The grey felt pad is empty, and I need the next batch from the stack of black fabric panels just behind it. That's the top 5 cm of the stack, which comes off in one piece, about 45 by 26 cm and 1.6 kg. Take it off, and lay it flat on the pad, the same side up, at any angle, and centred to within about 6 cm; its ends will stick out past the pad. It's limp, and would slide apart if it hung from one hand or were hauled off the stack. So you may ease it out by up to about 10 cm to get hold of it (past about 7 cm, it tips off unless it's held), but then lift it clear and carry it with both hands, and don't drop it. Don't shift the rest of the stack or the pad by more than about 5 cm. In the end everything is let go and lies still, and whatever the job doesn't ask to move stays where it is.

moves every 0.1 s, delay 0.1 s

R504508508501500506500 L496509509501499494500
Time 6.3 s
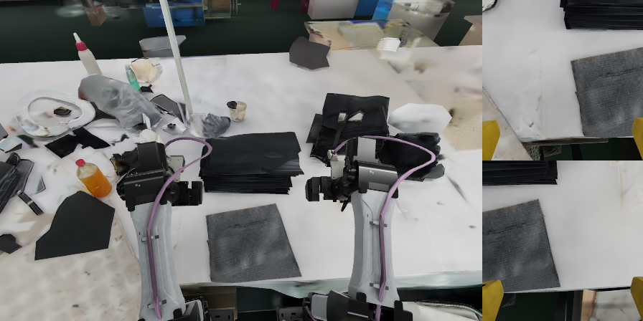C550 R564654345498590543600503499094 L456650343499587550600499503094

R509516515502501512500 L492517519502498488500
R512525523502501516500 L490526528502498484500
R510528529503499517500 L491529534503500483500
R507526532505497517500 L493528537505501483500
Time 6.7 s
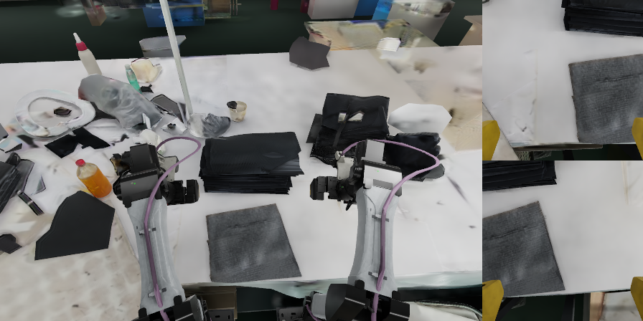C550 R569660348492591542599512494094 L452656348505586550599490507094

R507523533506497516500 L494525538507501483500
R507522533507497516500 L493523538507501483500
R507522533507497516500 L493523538507500482500
R507523533507497517500 L493524538507500482500
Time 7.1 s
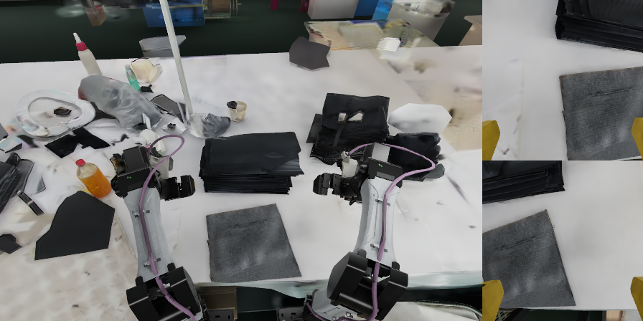C550 R573670358477587543595529493094 L448667359519583553596473508094

R508523533507498517500 L494525538506499482500
R507523532507498518500 L494524538506499482500
R506523532506498518500 L494523538506499481500
R506522532506498518500 L493524537506499481500
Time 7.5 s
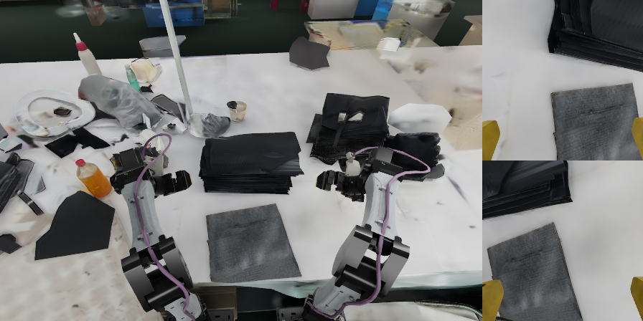C550 R578680367464582545590544492094 L444676371530577557591459509094

R506521533507498517500 L493524536506499481500
R508517535508499517500 L494523536506499481500
R509513536509500517500 L494521537506499481500
R509512536508500517500 L493518538507498482500
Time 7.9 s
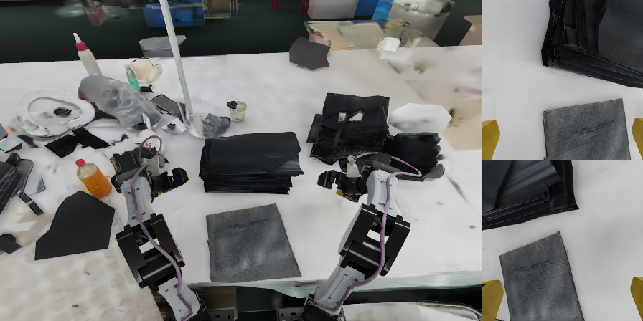C550 R581691376452575546582557493094 L441687380540570559582444511094

R507513535507500518500 L492515540507498482500
R506514535506501519500 L492513541508498482500
R506514534506501519500 L492513541508498482500
R506514535506501519500 L493514540507498481500
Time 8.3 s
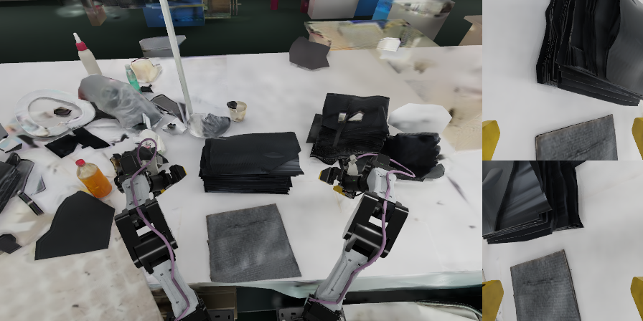C550 R583698385443567548574567494094 L438695391547562563574433511094

R506513535506501520500 L494515540506499481500
R505513535505501520500 L493514540506499481500
R503513534505501520500 L495514540506499481500
R502513534504501521500 L496514539506499481500
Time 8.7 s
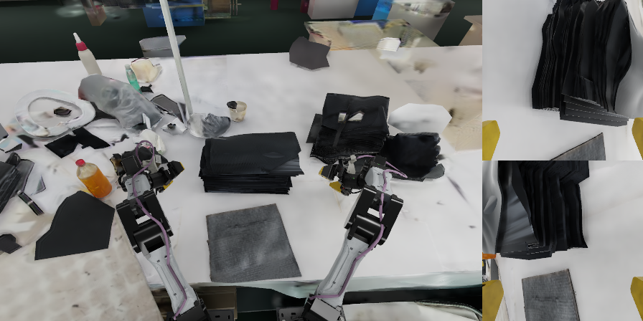C550 R586706396435556551563578495094 L435703403554551566562422510094

R501513534504501521500 L498514539506499481500
R498511534504501521500 L500513538506499481500
R497508530503501521500 L502510535506499481500
R494504526503500519500 L503506530505500483500
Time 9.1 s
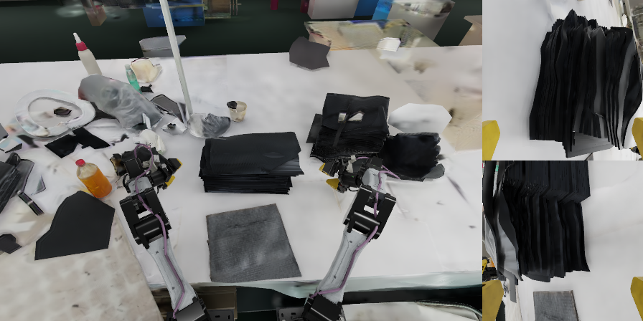C550 R589713407429544554550587495094 L431711414558540571548413509094

R492501521503499517500 L505501525505501486500
R490499518503499515500 L506498521505502488500
R491498515502499514500 L505497517504502489500
R492498514502499512500 L505499514504502490500
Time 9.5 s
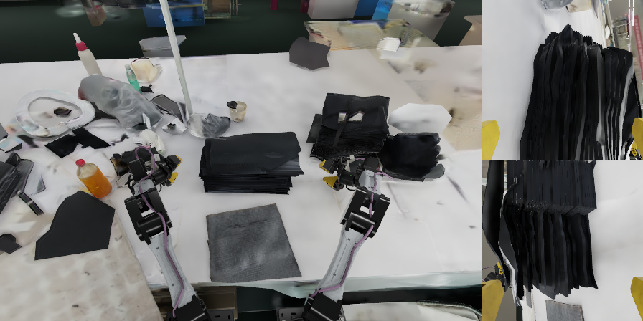C550 R588715413425535556539592495094 L431713422561530574537407507094

R493499512502498511500 L505501511503502491500
R492499511502498510500 L506502510502502492500
R492500510502498510500 L506502510502502493500
R491501509502498509500 L506502510503503494500
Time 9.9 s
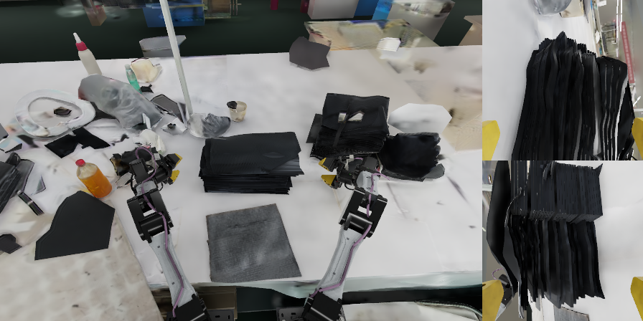C550 R588716416424529558533594496094 L431714425562524575530405506094

R492501508502498509500 L505502508502503495500
R492502505501497507500 L504502505502503496500
R492502502501497506500 L504502501501503497500
R492502501500497505500 L504501500501503498500
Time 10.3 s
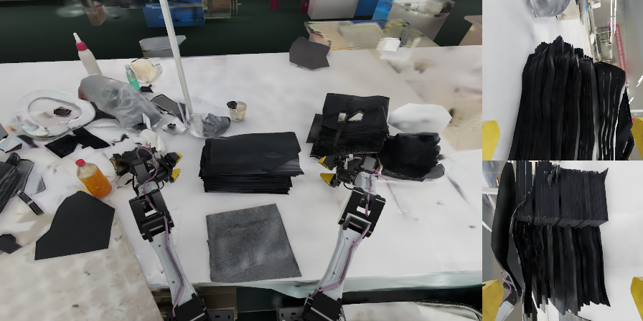C550 R588716419423526558530595497094 L431714428562521575526404505094

R492500500500497505500 L505502500501503498500
R492500500500497505500 L504502500501503498500
R493501500500498504500 L504503500
R495501499500498503500 L503502499
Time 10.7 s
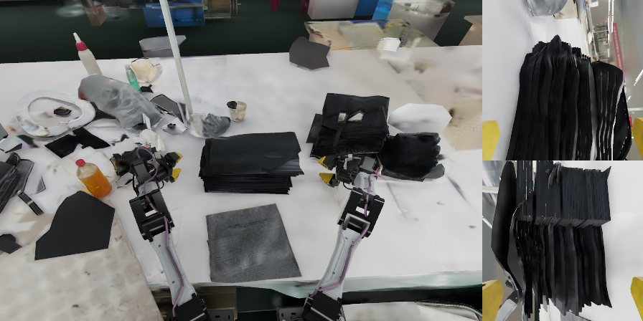C550 R587716419422524557527596498094 L432714428564519575525403504094

R498500499 L502501499
hold
hold
hold
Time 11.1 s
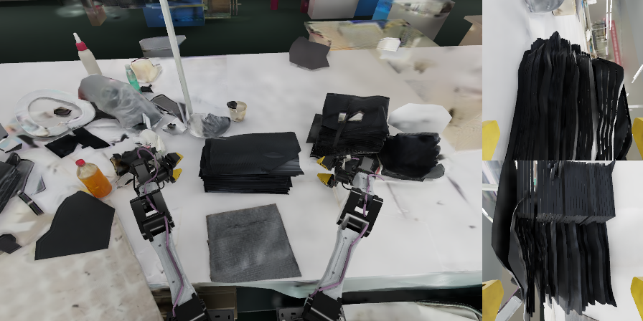C550 R586716419420522556525597497094 L432715427565519574524403503094

hold
hold
hold
hold
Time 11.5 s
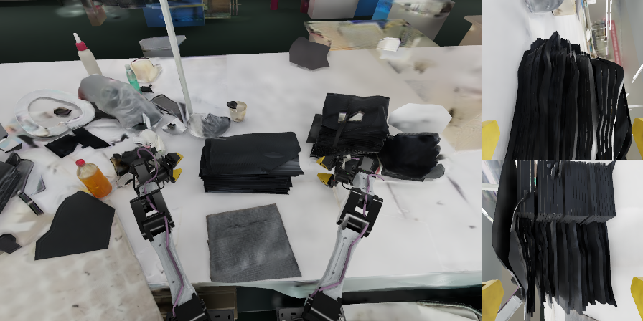C550 R586716419420522556525597498094 L432715427565519574524403503094

hold
hold
R493492506500501500493 L506495501500501501500
R485484512500500500493 L511491502499503501500
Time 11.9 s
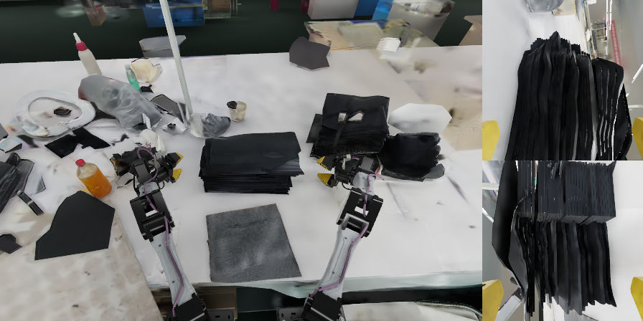C550 R586716419420522556525597498091 L432715428565519574524403503094

R474478519 L517486503499504501500
R466466526 L521480504499505501500
R468464525 L518479503499505501500
R469463526503502497500 L518476503499505501500
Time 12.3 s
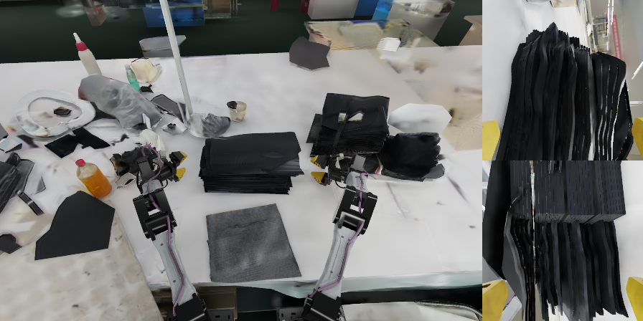C550 R577717422418521553522597495088 L438714429568520571524403504094

R471464526503503497500 L518473503500506501500
R477468524503504497500 L516474501500505501500
R474472523503503497500 L518475501500506501500
R470474522503503497500 L520477501500506500500
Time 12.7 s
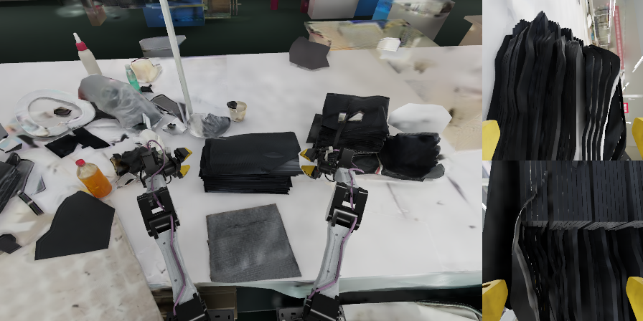C550 R568713428418521553522597495088 L444711430572522566525403505094

R466476519503502497500 L517477501501505500500
R462478517503501497500 L515482500501504500500
R463479513503499497460 L509486499
R464479511503498497460 L503486499
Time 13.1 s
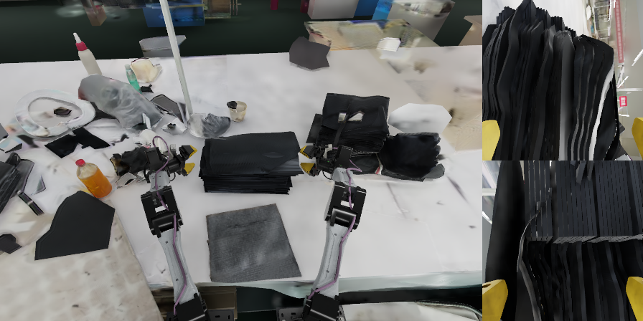C550 R567711432421521557523597496068 L449709431574522563524403505094

R465484508502498498460 L500485499
R467492506500498499460 L499484499
R467494504499497499462 L499485499
R469499502497497499482 L499484499
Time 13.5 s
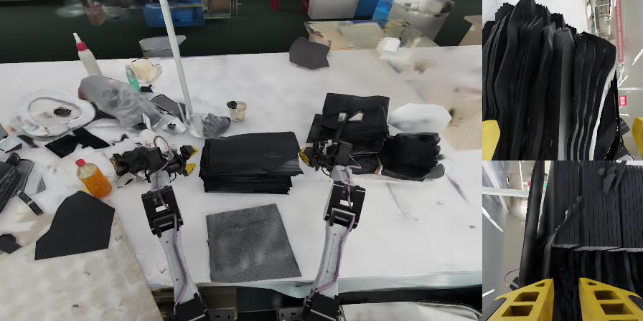C550 R566706433421520558525597501009 L450709431574522563524403506094

R470504501495498500500 L499484500
R471504501496497500500 L499484500
R471503500496497500500 L499485500
R472493500496497501500 L500488500
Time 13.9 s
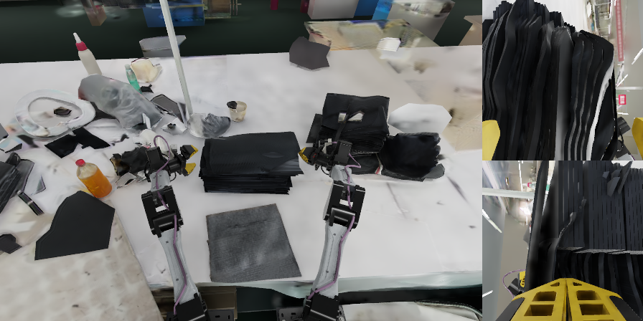C550 R566706434422521559526597500000 L450708431575522562524403505094

R473485500496497501500 L500493501
R473479500496496501500
R473474500497496501500 L500504500
R473471500499495501500 L500505500
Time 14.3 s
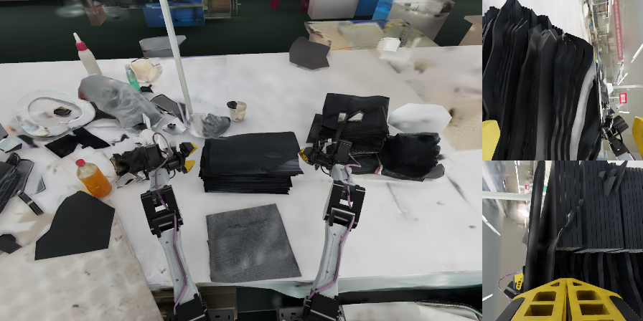C550 R566706434423523559526597496000 L450704431575521563525403503094

R473468500501495501500 L500505500
R474465500503494500500 L500505500
R474462500504494500500 L500505500
R474461500504493501500 L500505500
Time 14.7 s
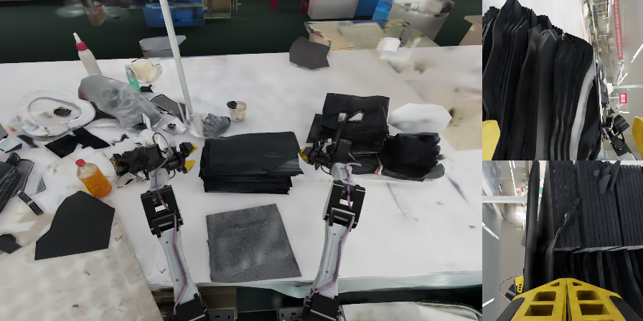C550 R566706434424526559526596491000 L450704431575521563525403503094

R474459500506493500500 L500505500
R474456500507493500500 L500505500
R474457499507493500500 L500504500
R474458499508493500500 L500504500
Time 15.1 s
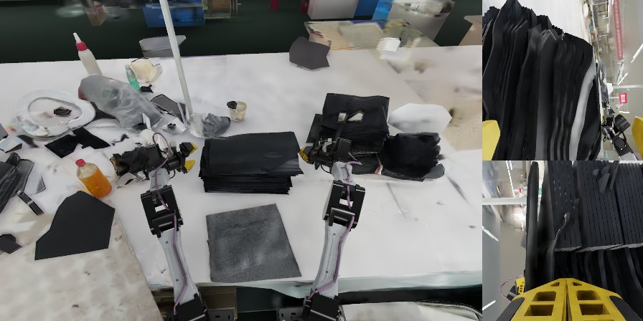C550 R565705434424527559525596489000 L450704431575521563525403503094

R474458499508492500500 L500504500
R474458499508492501500 L500504500
R474459499508492501500 L500504500
R475459499509492501500 L499504500
